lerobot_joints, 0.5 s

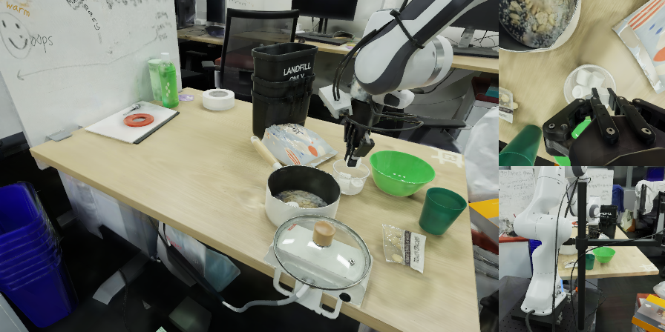R joints -5 30 -5 -117 5 147 111, 593 -102 77, 2 1 -100, 81 -58 1, 22. Camera 255 516 465, 65 -53 -54, -62 -79 4
{"j1.pos": -4.5, "j2.pos": 29.6, "j3.pos": -5.1, "j4.pos": -116.7, "j5.pos": 5.3, "j6.pos": 146.9, "j7.pos": 111.3, "grip.pos": 25}

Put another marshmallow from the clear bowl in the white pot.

{"j1.pos": -3.2, "j2.pos": 21.9, "j3.pos": -6.1, "j4.pos": -117.4, "j5.pos": 3.5, "j6.pos": 138.8, "j7.pos": 113.4, "grip.pos": 25}
